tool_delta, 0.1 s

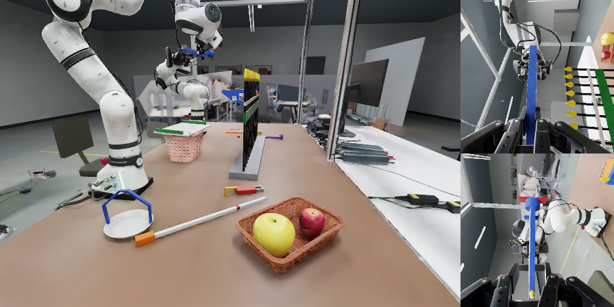R -179 -183 1283, -33 19 93, 12 98 -16, 40. L -244 -163 1431, 60 -10 -79, 3 99 -10, 13. Camera 454, 0 32 95, 100 0 0

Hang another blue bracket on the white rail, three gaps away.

R497504504508507501501 L503502499500500501487
